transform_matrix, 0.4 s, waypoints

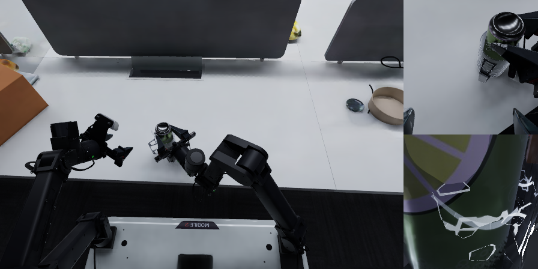R 342 126 127, 75 65 14, -66 75 1, 58. L 257 251 182, 64 -41 -65, -52 -85 1, 88. Camera -139 -45 833, 55 4 -83, 3 -100 -3
right matrix: 0.094 -0.659 0.746 0.342 0.101 0.752 0.651 0.126 -0.990 0.014 0.138 0.127; gripper: 0.058
left matrix: 0.558 -0.524 0.643 0.257 -0.332 -0.851 -0.406 0.251 0.760 0.013 -0.650 0.182; gripper: 0.088

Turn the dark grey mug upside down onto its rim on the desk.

right matrix: 0.084 -0.660 0.747 0.343 0.085 0.751 0.654 0.126 -0.993 0.008 0.119 0.145; gripper: 0.046
left matrix: 0.557 -0.524 0.644 0.257 -0.332 -0.852 -0.406 0.251 0.761 0.012 -0.649 0.182
